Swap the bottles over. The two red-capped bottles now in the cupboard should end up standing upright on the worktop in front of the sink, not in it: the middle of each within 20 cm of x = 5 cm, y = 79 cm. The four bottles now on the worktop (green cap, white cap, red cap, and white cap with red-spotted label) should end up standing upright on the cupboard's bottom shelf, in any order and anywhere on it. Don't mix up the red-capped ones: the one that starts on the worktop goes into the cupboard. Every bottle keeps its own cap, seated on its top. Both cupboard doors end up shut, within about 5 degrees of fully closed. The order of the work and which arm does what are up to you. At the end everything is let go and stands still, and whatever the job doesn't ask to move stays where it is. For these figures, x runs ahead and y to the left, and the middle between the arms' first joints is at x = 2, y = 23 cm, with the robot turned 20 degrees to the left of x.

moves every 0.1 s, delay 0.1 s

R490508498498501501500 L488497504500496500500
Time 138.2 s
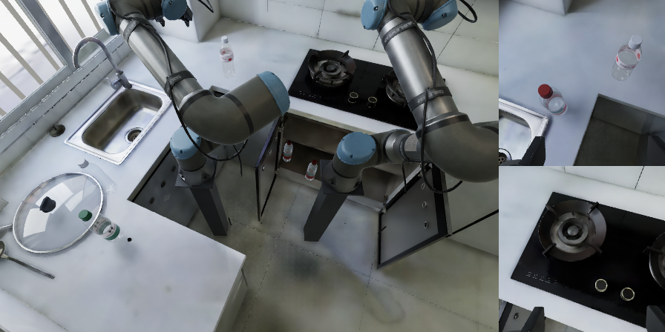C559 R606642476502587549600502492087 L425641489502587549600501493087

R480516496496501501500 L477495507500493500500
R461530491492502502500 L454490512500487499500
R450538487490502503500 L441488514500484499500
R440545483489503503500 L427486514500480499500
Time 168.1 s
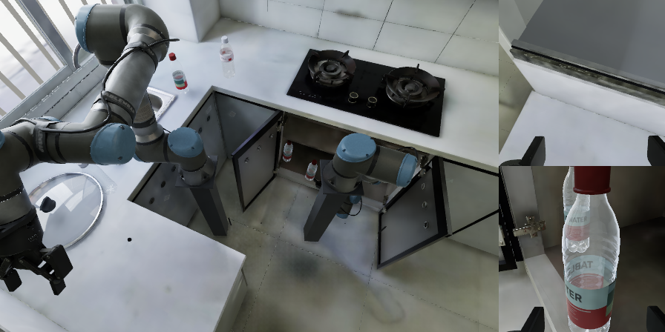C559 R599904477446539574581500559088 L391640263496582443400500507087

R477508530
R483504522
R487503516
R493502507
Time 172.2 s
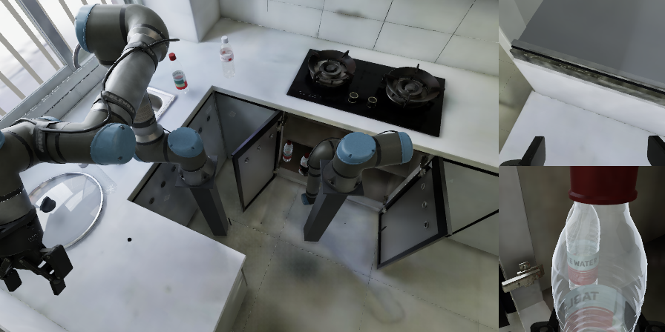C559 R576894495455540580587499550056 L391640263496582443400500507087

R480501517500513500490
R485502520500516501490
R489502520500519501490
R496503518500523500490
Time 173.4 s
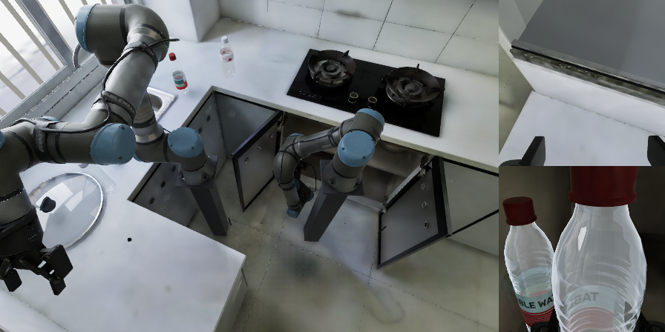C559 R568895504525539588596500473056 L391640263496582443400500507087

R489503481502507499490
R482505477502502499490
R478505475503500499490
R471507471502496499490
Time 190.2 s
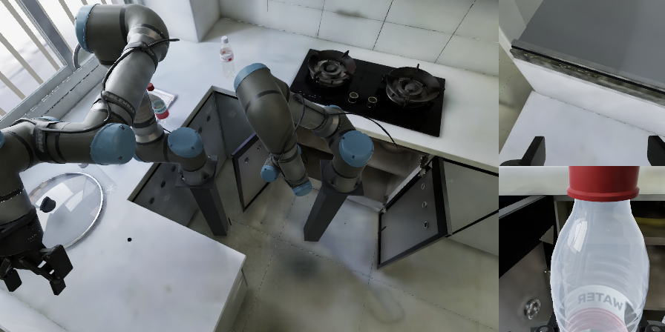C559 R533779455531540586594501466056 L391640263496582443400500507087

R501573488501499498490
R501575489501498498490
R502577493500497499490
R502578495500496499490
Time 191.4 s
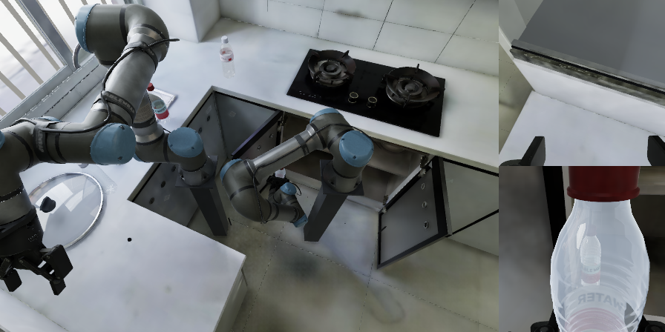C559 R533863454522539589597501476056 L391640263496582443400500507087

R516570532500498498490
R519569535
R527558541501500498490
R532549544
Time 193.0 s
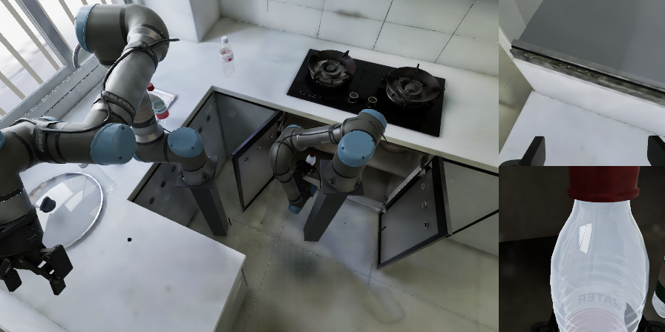C559 R594897497559538572577501436056 L391640263496582443400500507087

R546512485499512500490
R536514487499510500490
R518517492499505500490
R512517494
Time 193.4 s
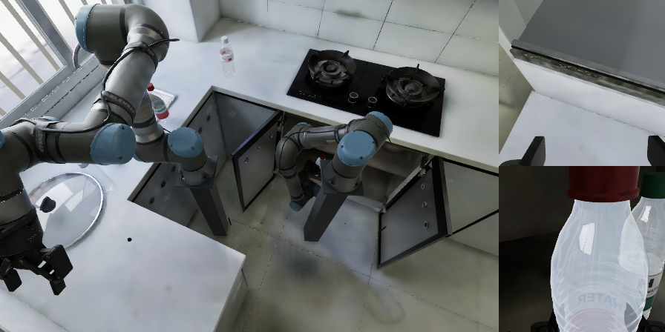C559 R609901494569539562567501425056 L391640263496582443400500507087

R505515496
R505511497
R504506497
R504503497
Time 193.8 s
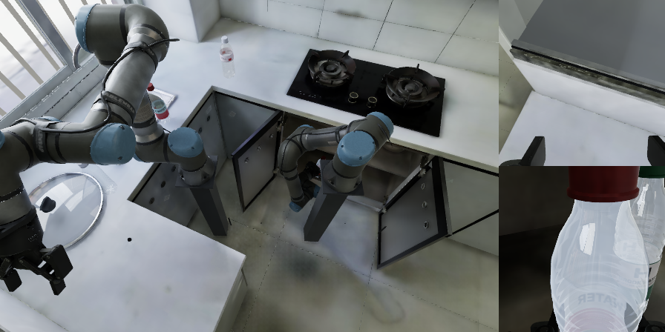C559 R610905493569539561566501425056 L391640263496582443400500507087

R504501496
R504501496
R504501496
R503501498
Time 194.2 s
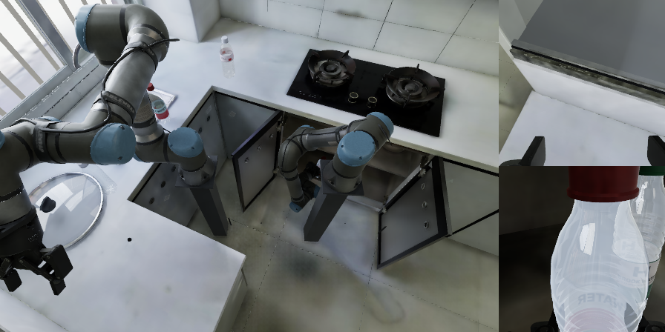C559 R611906493569539560566500424056 L391640263496582443400500507087

hold
hold
hold
hold
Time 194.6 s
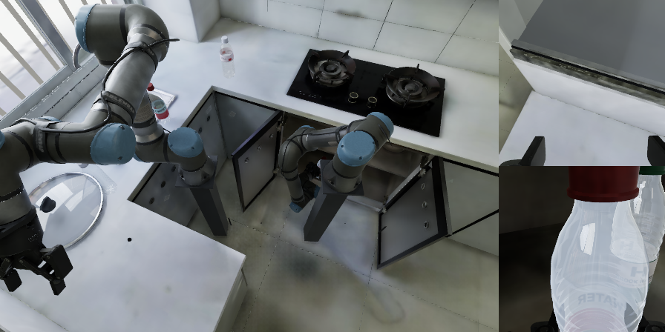C559 R611906493569539560566500425056 L391640263496582443400500507087

R500500500500500500532
R500500500500500500532
R500500499500500500532
R499500499500500500525
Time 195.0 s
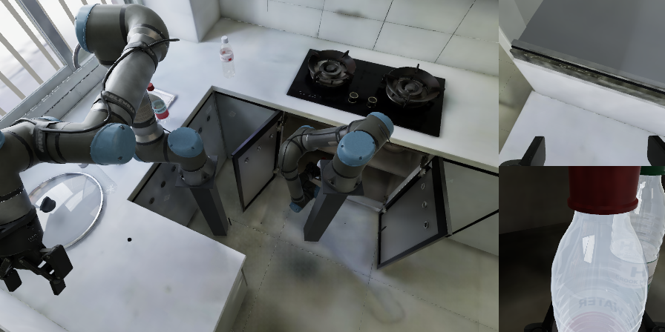C559 R611906493569539560566500425069 L391640263496582443400500507087

R499500499500500500512
hold
R493498497500499500500
R488497494
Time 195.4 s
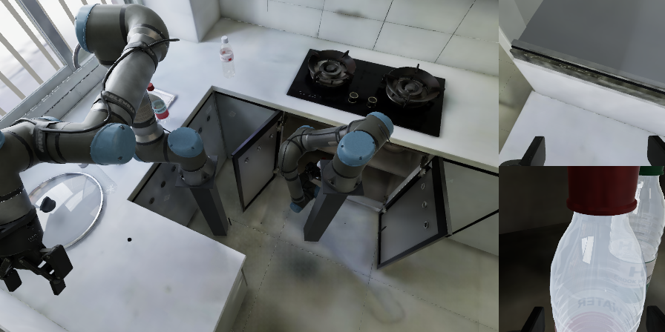C559 R611906492570539560566500425087 L391640263496582443400500507087

R486497491
R488498491
R490497490
R490496489501501500500
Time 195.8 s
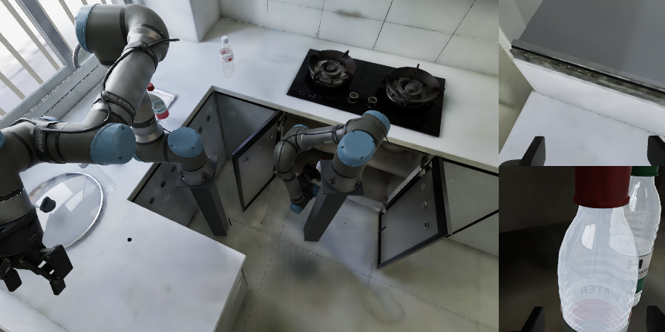C559 R607905489569539561566500425087 L391640263496582443400500507087

R489494488
R488493487501502500500
R482498489499499501500
R477503491498497502500
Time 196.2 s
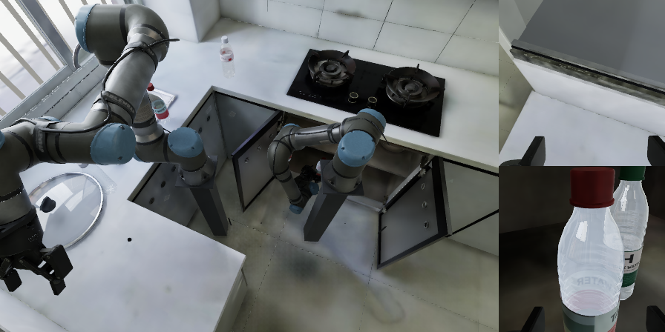C559 R603903484570539560565500424087 L391640263496582443400500507087

R468513500495492504500
R464519508492489505500
R461520517490486505500
R464517519490485505500
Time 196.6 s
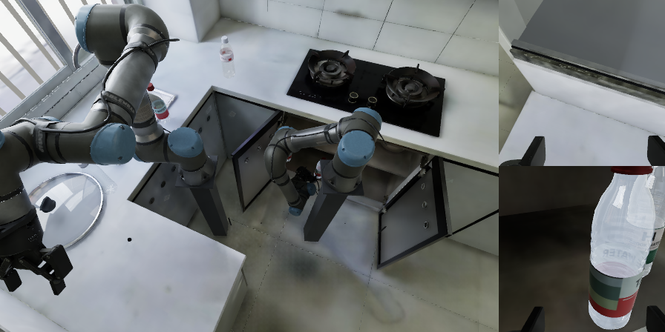C559 R591908485561547564573499432087 L391640263496582443400500507087

R467512521492484504500
R470510521493483504500
R474505521494482503500
R478502520495481504500
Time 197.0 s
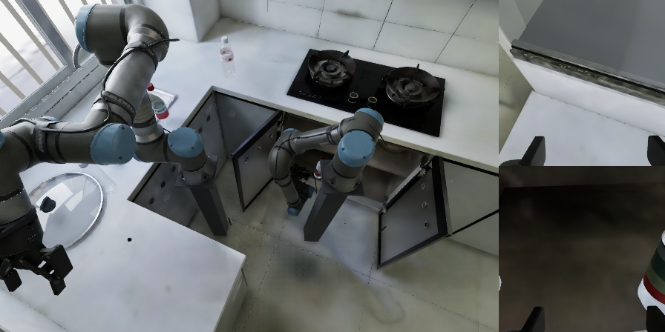C559 R578912493544556570586497449087 L391640263496582443400500507087

R482498518497479503500
R485496516499478503500
R488493514501477502500
R489492513502476502500
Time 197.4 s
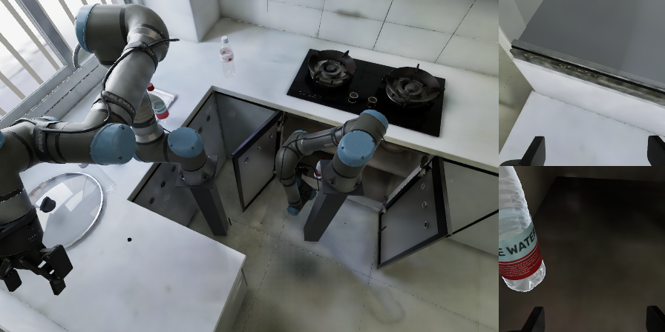C559 R571911500521560577596499474087 L391640263496582443400500507087

R490489511504474502500
R490487510505472502500
R491483507507471501500
R491480506508470500500
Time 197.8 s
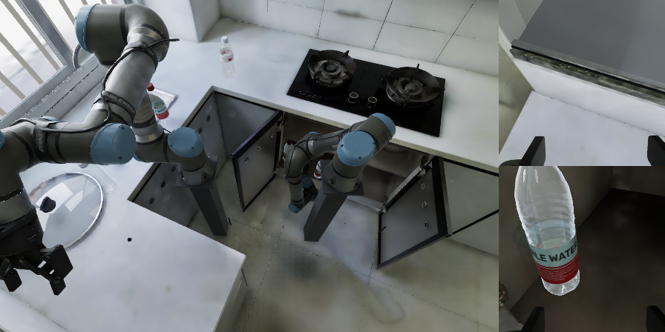C559 R566906505492556582600503508087 L391640263496582443400500507087

R493481505508475500500
R495483505506480500500
R496487505504486500500
R498489504503490500500
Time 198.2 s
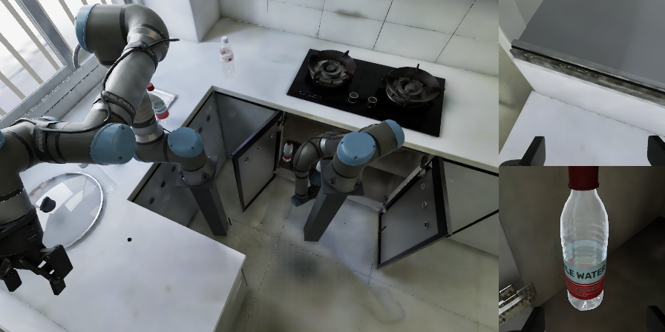C559 R564900506467549581593501538087 L391640263496582443400500507087

R499495502502495500500
R499497502
R500500501
hold
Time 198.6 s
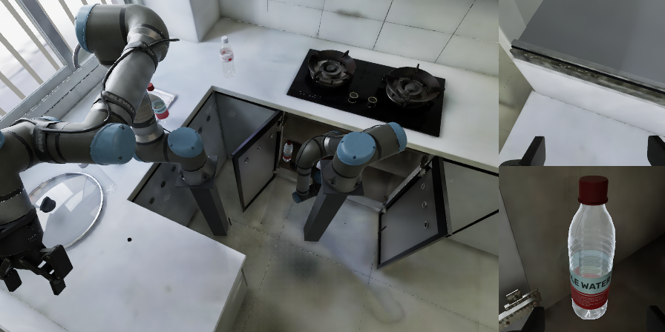C559 R563898507461547580590499544087 L391640263496582443400500507087

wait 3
R496504510499498500500
R493507521499496500500
R487509535500492500500
R483510541501491500500
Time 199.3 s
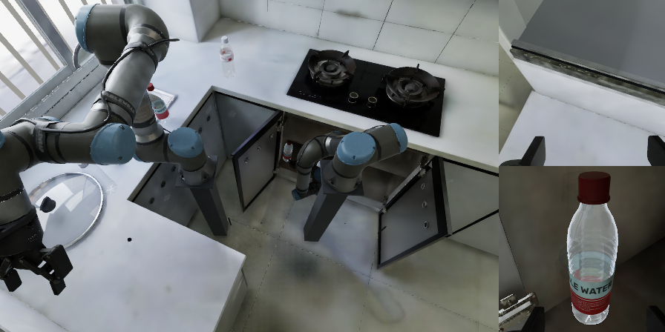C559 R561899512459547578588500547087 L391640263496582443400500507087

R481509539500491500500
R482508533500492500500
R485504524500494500500
R488502517500495500500
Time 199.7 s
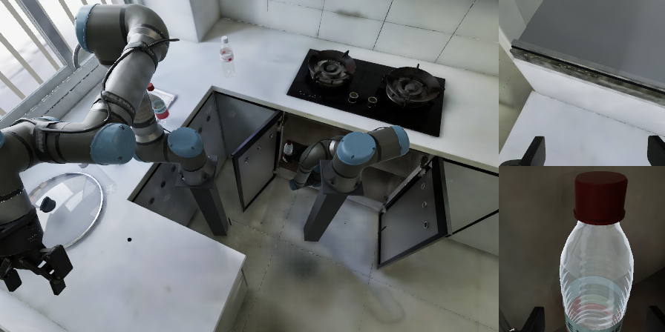C559 R555903526450547573582500557087 L391640263496582443400500507087

R494501508
R498501503
hold
hold
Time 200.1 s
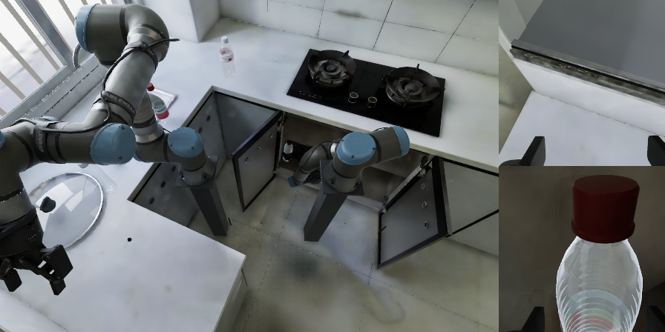C559 R552903529448547571581500559087 L391640263496582443400500507087

hold
hold
R500499500500500500460
R500499500500500500460
R500499501501500500460
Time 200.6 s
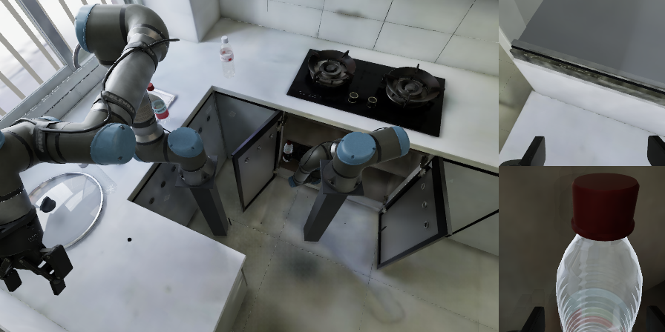C559 R553903528448548571581500559079 L391640263496582443400500507087

R499498502501500500460
R500499500500500500460
R500499500500500500460
R499495501500500501460
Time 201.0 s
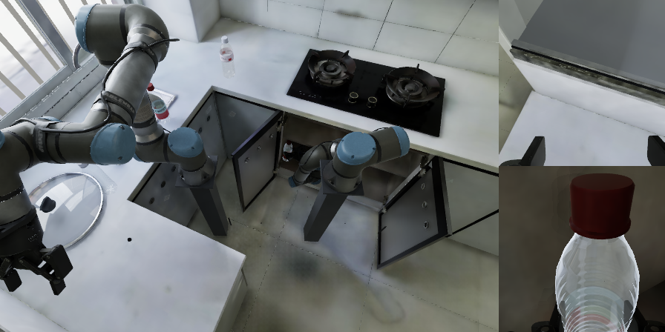C559 R553903529448547571581500559055 L391640263496582443400500507087

R500492501500501501460
R500489499
R500486502
R499490502
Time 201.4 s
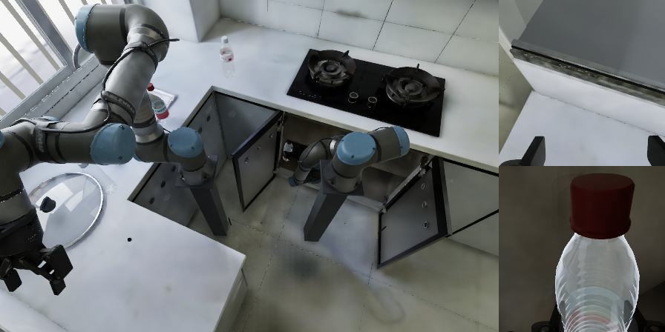C559 R553900528448547571581501559055 L391640263496582443400500507087

R499494502
R499498501
hold
hold
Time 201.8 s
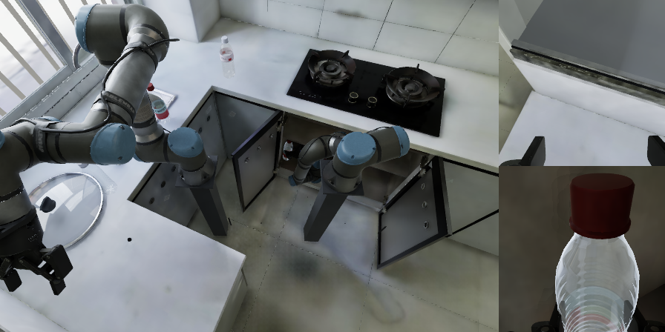C559 R553899529448547571581501559055 L391640263496582443400500507087

hold
R506496491503502500490
R512494482506504501490
R517494469507505501490
R518496462506505501490
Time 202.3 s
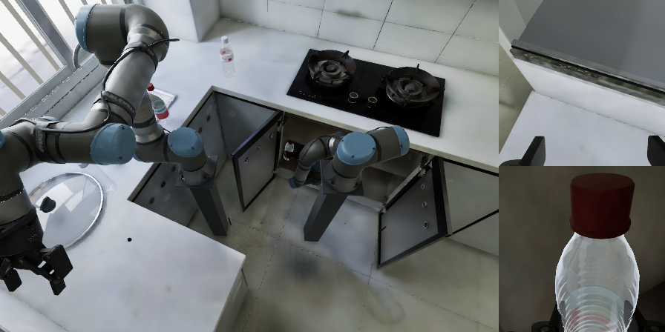C559 R555897525450543575583498556055 L391640263496582443400500507087

R517495455504506501490
R516494451503508502490
R512493455499511501490
R508493462496513501490
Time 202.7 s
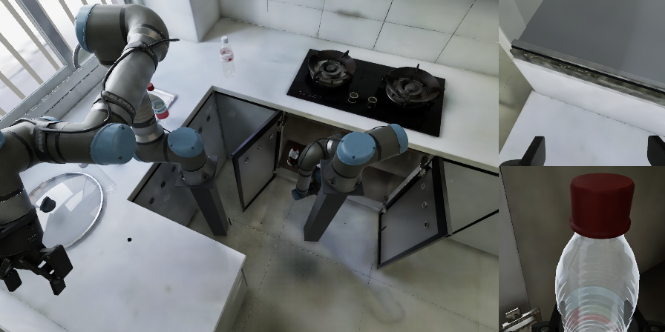C559 R561894509456538582588497548055 L391640263496582443400500507087

R504493480493517500490
R501493494493519500490
R501493506494524499490
R502494509496526499490
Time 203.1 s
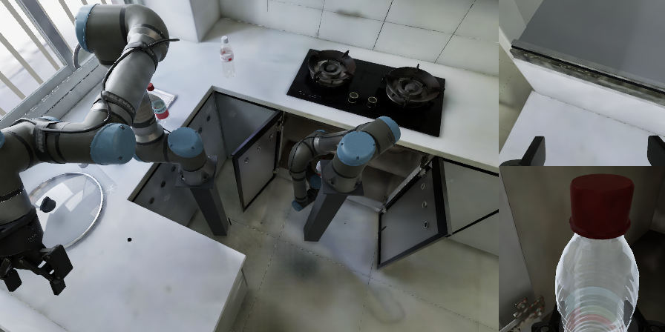C559 R563892502475545586596500528055 L391640263496582443400500507087

R505496507498529500490
R507497503499529500490
R507499496500527500490
R505500493502523499490
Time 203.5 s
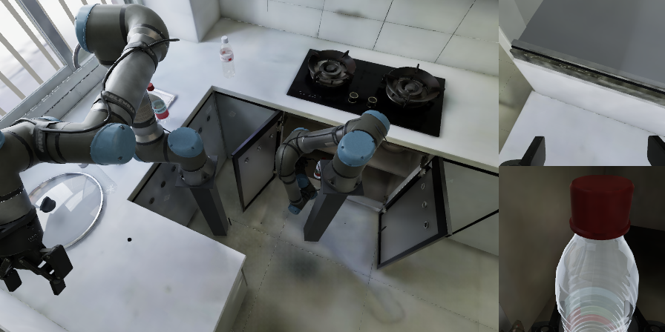C559 R565891504507547588600500492055 L391640263496582443400500507087

R501503487503518499490
R498505485504514499490
R490506481505508499490
R484506479506503498490
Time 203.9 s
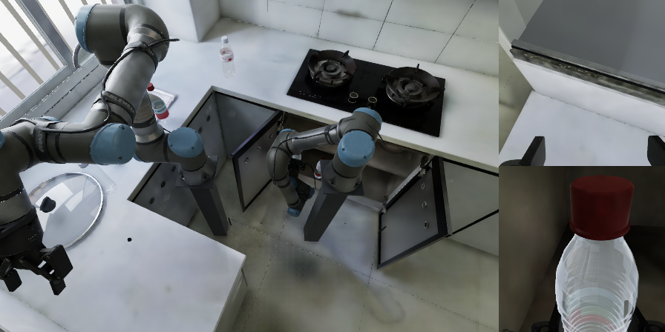C559 R565892500527544586595500470055 L391640263496582443400500507087

R475507474504498498490
R471508471502495497490
R467510467498493498490
R467511465496493498490
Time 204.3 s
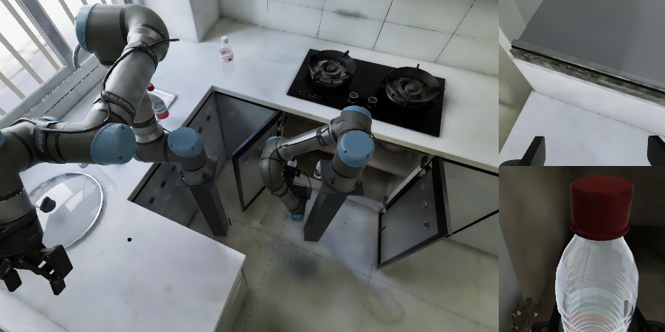C559 R555895490526540588596499472055 L391640263496582443400500507087

R468513461494494500490
R467513460495494500490
R464502457496495501490
R462491454497496502490
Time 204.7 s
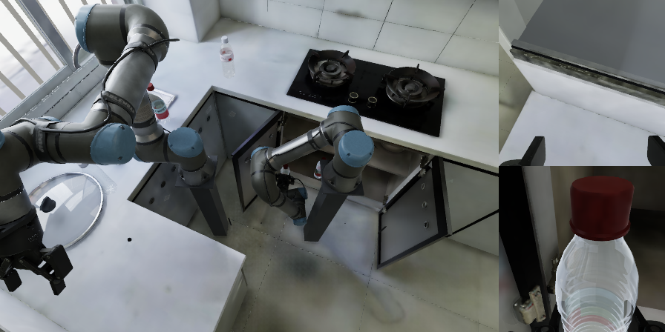C559 R543899476519545587598497480055 L391640263496582443400500507087

R464469454498497502490
R467455455500498502490
R472439460
R473435462501499501490
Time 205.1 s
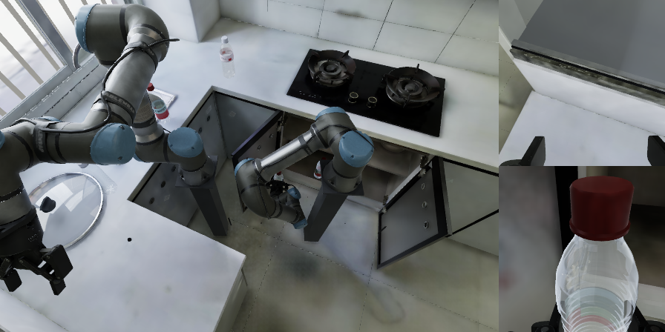C559 R530888459515548587599500483055 L391640263496582443400500507087

R477430466
R478429468501498500490
R480427471
R480426473501497500490
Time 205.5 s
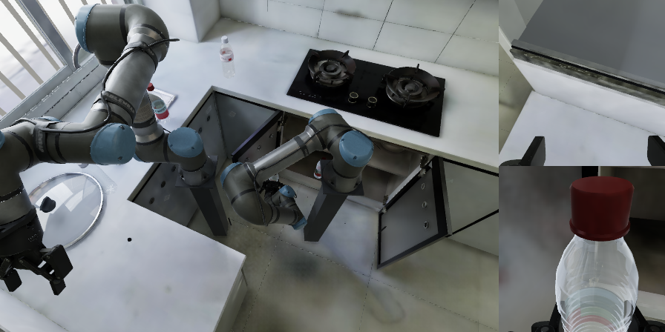C559 R521862446513547587599500485055 L391640263496582443400500507087

R480424474500497500490
R480424476500496499490
R480423477500496499490
R481422479500495499490
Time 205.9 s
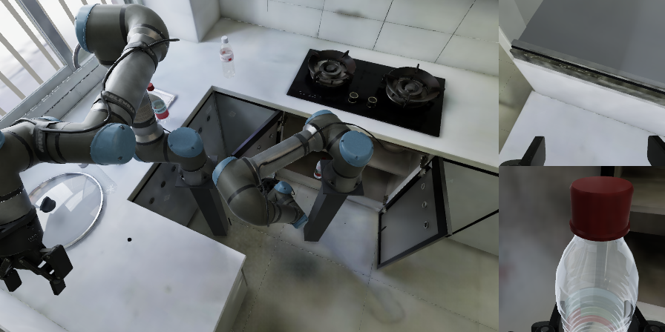C559 R513835436510547588599500489055 L391640263496582443400500507087

R482421480500494500490
R483421482500494500490
R483421483501493500490
R483421484500492500490
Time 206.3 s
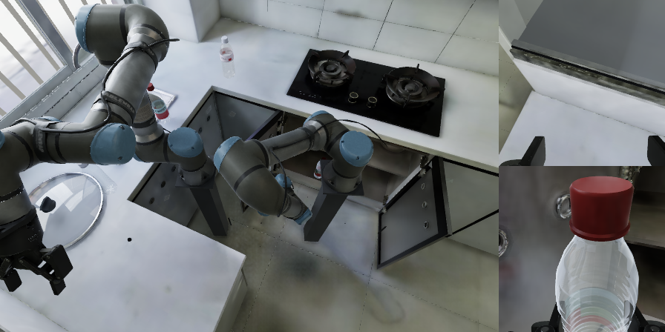C559 R506806428503547588600500496055 L391640263496582443400500507087

R484423485500491500490
R484424487500490499490
R485428489501490499490
R486431491501490500490
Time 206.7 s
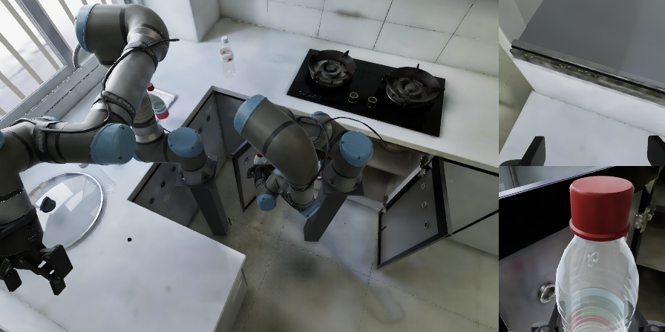C559 R500777423493547588600500507055 L391640263496582443400500507087

R487434493500490500490
R487436494500490499490
R486437495500490499490
R486438496500490499490
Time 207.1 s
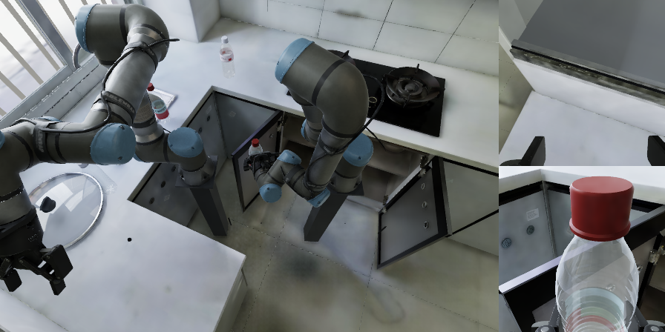C559 R495753420482547586598500520055 L391640263496582443400500507087

R482436500499489499490
R479435503499488499490
R472438510500489500490
R468442515502491501490
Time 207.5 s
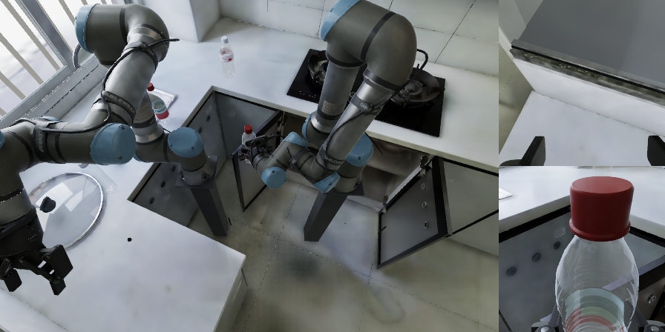C559 R488729420471548582594500534055 L391640263496582443400500507087

R462451522502493501490
R460457524501493501490
R460466528501493500490
R462470528501493499490
